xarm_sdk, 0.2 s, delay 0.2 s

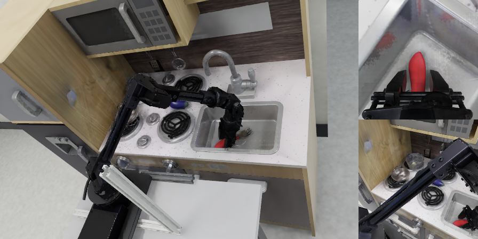R 264 -210 -42, -21 33 -92, 82 57 1, 35. Camera -206 -498 700, 53 46 -72, 26 -89 -37
arm.set_servo_cartesian([263.7, -210.4, -42.0, 179.1, -23.2, 124.9])
arm.set_gripper_position(592)

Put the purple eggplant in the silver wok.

arm.set_servo_cartesian([267.3, -212.2, -39.6, 178.9, -22.6, 125.5])
arm.set_gripper_position(607)
